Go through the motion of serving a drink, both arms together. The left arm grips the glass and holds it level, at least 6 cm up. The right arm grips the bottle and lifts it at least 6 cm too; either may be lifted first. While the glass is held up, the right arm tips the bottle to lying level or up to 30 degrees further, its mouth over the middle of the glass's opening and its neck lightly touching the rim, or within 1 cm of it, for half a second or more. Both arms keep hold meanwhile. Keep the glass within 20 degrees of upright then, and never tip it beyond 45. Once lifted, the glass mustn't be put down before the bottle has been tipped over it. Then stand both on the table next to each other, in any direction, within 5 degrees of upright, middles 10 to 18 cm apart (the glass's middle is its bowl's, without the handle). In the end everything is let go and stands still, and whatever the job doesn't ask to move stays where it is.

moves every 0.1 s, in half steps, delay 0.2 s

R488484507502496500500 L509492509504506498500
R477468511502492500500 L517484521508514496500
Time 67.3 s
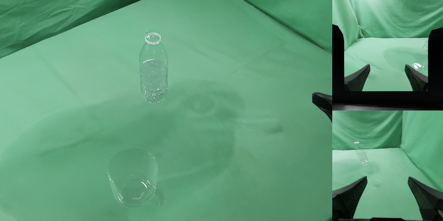C547 R580669419445533576582505557100 L460668336447530580584501555100

R457448523504488502500 L530474532513522491500
R444434532508486503500 L537464540515526487500
R440434536510486503500 L537460540517526487500
R432442538510486503500 L535458540517524485500
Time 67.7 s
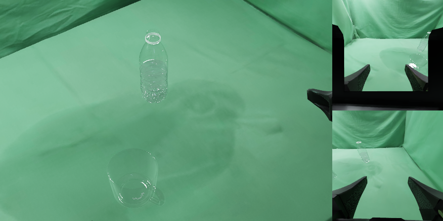C547 R576666420442536573579504561100 L464667339455529585588497548100

R426450539510486503500 L537456542519524483500
R426456537510486503500 L535458540517522483500
R422466535510486503500 L535458542517522479500
R418474533510486503500 L537460546514520475500
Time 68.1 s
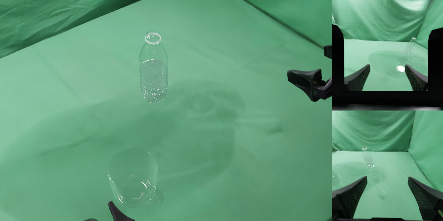C547 R566659426436534569574504567100 L470662346471525592593486533100

R420480533508486503500 L535462546512518473500
R418488531508486505500 L540476556506514472500
R414496528506486506500 L540492566500514470500
R439496516506490506500 L531496548499502480500
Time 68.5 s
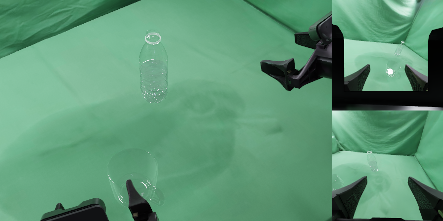C547 R553657431430532564568502573100 L477657353486522597594473519100

R443496516506492506500 L527496544497498482500
R437506516506490504500 L528520538488492493500
R423514517506488506500 L530544538476486502500
R423516513506488506500 L526556532472484508500
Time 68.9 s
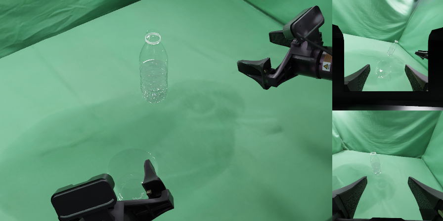C547 R543659433426532560563501577100 L484657361496525597591462514100

R422524509506486506500 L519552519475484516500
R422530505506486506500 L518550507477486521500
R426532503506486506500 L516544499479488523500
R432534498506488508500 L510538493482488525500
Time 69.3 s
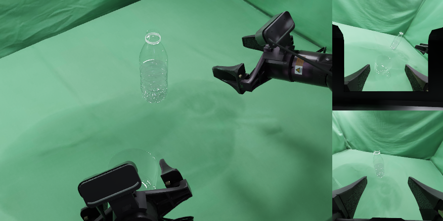C547 R531665435423531555558501581100 L489666365489539591591468525100

R441532494506488508500 L507530490486490525500
R449530493504490506500 L505524490489492523500
R458522495504492506500 L503520492491494521500
R466516496504494506500 L502514494493494516500
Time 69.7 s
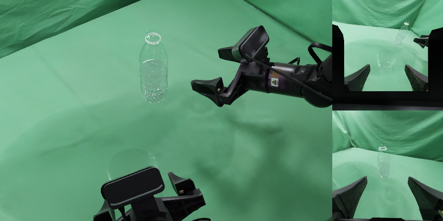C547 R521673434419530550553501585100 L491672364479546586593482532100

R472512496504494506500 L502510494495496514500
R478510497504494504500 L502508496497496512500
R480508497504496504500 L502506496497496510500
R482506495504496504500 L502504496497496508500
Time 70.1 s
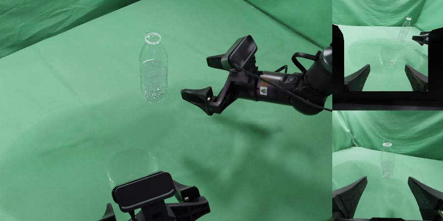C547 R516677434417529548550501587100 L492675363473548584593491535100

R484506495504496504500 L500504496497498508500
R484506497504496504500 L500504496497498510500
R486504499 L500504498499498508500
R490498501 L500504498498498506500
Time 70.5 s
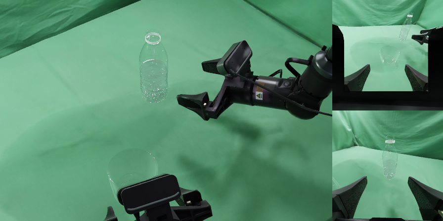C547 R514679433416528546548501588100 L492676362471548582593496536100

R492494501
R494492502
R494494502
R494494500
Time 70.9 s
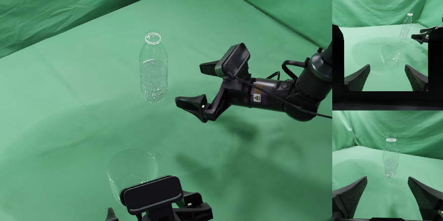C547 R513681433416528546548501588100 L492677361469548582593499536100

R494494500
R494494500
R494494500
R494494500
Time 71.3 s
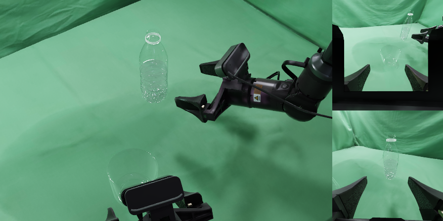C547 R513681433416528546548501588100 L492677361468548582593500536100

R494494502
R494494502
R494492502
R494492500
R483496511 L499508516
R469500522504500504500 L498516532
R452506533504500506500 L495528552502498498500
R443512542506500506500 L496540566
R441514544504502506500 L492542569502500496500
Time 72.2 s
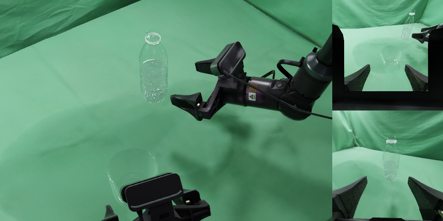C547 R510681434415526546548501588100 L491678364466548581592502538100

R444512540504502504500 L492538563
R454510533 L491530551
R473508522 L496518530
R479510517 L496516524
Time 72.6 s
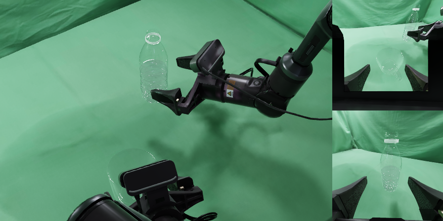C547 R500683440414523546548501588100 L489685375464547581592502539100

R479510517 L493516522
R479508517 L493518522
R481506515 L495516520
R485506513 L497512516
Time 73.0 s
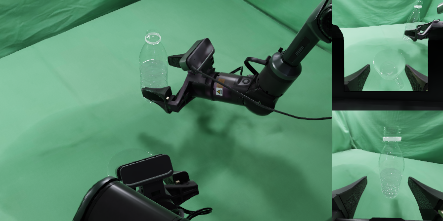C547 R496684442414523546548501588100 L487687379465547581592502539100

R487506513 L495510514
R487506513 L495510514
R485506513 L495512514
R489506513 L497510512
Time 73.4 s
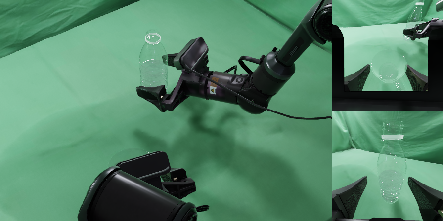C547 R494685444414523546548501588100 L486689382465547581592502538100

R493504508502500500460 L499506508500500496460
R496502506502500500460 L498502504500500496460
R498502506502500500460 L498500502500498496460
R498500506502502500460 L500500502500498496460
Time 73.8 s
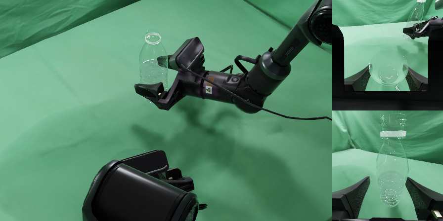C547 R492685445414523547548500588076 L486691383466548581592502538088

R498500504502500500460 L500500502500500496460
R498500504502500500460
R498500502502500500460
hold
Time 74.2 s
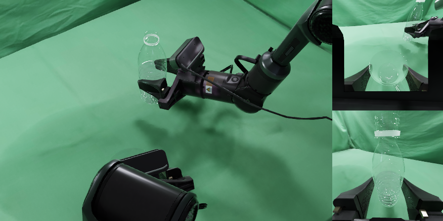C547 R492685445415523547548500588060 L486691384466548581593502538088

hold
hold
hold
hold
hold
